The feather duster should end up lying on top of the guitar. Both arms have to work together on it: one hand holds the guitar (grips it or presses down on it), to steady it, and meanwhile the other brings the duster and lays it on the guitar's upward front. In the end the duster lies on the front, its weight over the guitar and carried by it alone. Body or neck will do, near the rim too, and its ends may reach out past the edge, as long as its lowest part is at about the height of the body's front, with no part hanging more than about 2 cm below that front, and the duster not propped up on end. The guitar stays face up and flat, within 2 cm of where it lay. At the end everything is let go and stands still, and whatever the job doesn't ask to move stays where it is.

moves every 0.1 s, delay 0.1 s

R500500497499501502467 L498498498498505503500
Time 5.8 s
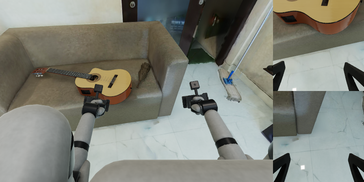C547 R584657384513564575597478502089e576606266 L443661380486567573598521499089e454606263

R498501495497502504467 L496499496497511506500
R497500493496503506480 L492497493494518510500
R496500490495504508500 L490494493493522513500
R495500487494505510500 L486490493493527516500
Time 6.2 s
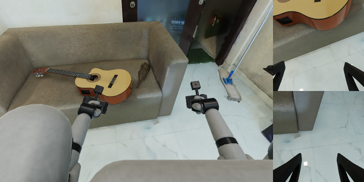C547 R585657382512569571598482500054e575606266 L442661377494571571594528480089e446603262

R495502485493506511500 L483490491492530517500
R494502484492506512500e484505499 L482490489491533519500
R494502484492507512500e482505500 L482488490491535520500
R492501485493506512500 L481487491491535520500
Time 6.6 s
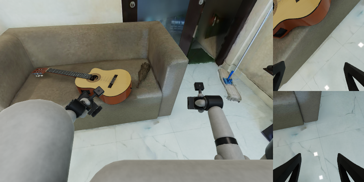C547 R584658376509578562600495492055e571607266 L438657374507579561568541440089e429590262

R492502484492506513500 L479488490491534520500
R494501484492507512500 L479490489491532519500
R495500486493507511500 L480492488491531518500
R493499489494505510500 L483492490492528516500
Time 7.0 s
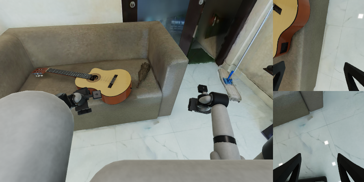C547 R583659369501586551598510482055e567608267 L433652370512587547520544413089e419575265

R496499490495505508500 L485492491492524514500
R498498493496504506500 L488495492494519511500
R497497496497503505500 L491497494495515509500
R498497499499502503500 L493501494497508505500
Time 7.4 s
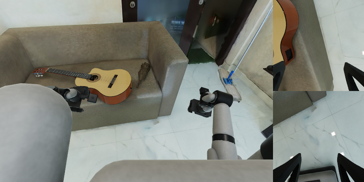C547 R581660364494590544595518475055e564608268 L429649368510593536484537409089e417568267

R499498501 L497502496498503502500
L498503496
L498503496
L498504496
L498504496
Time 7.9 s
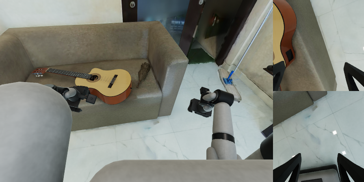C547 R581659364493590543595519474055e563608269 L428649368509594534479535409089e417567268

L498502497
hold
hold
hold
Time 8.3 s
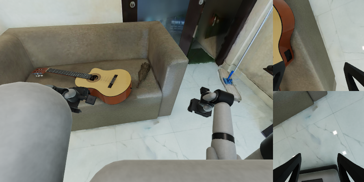C547 R581659364493590544595520474055e563608269 L427649367509594533479534409089e417567268

hold
B504503500
B508505499
B513508500
B516510500
B517511500
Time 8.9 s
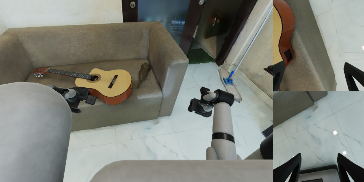C547 R581659364493590544594520474055e563608269 L428649367509594533479534408089e417567268

B516511500
B516510500
B516510500
B516510500
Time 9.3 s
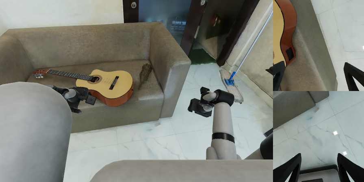C547 R581659364493590544594520474055e563608269 L428649367509594533478534409089e417567268

B516510500
B516511500
B516511500
B516511500
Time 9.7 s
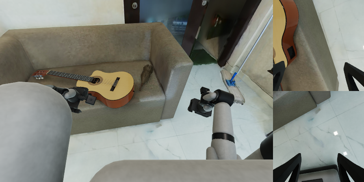C547 R581659364493590544594520474055e563608269 L428649367509594533478534409089e417567268

B517511500
B517510500
B517510500
B516510500
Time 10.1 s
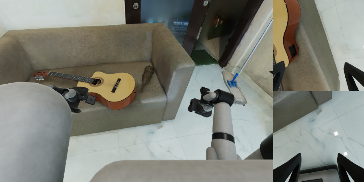C547 R581659364493590544594520474055e563608269 L427649367509594533478534409089e417567267

B516511500
B516511500
B516511500
B516511500
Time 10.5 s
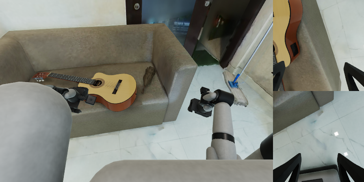C547 R581659364493590544594520474055e563608269 L427649367509594533478534409089e417567268

B516510500
B516510500
B517510500
B517510500
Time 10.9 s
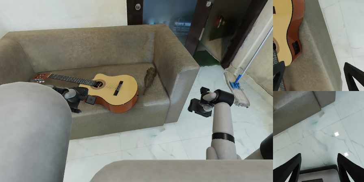C547 R581659364493590544594520474055e563608269 L427649367509594533478534409089e417567268

B517511500
B516511500
B516511500
B516511500
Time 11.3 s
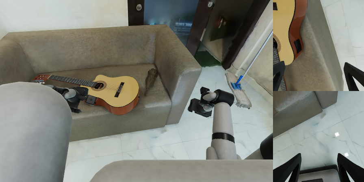C547 R581659364493590544594520474055e563608269 L427649367509594533478534409089e417567268

B516510500
B516510500
B516510500
B516510500
